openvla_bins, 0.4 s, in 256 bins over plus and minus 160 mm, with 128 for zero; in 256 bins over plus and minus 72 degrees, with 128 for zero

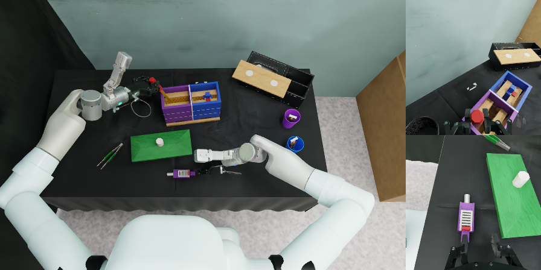R -21 113 1136, -73 21 65, -5 -97 26, 37. L -179 -192 1076, 63 -40 66, 75 52 -41, 19. Camera 1177, -1 -37 -93

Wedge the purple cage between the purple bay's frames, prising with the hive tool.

127 141 137 119 126 133 138 128 128 128 128 128 128 0
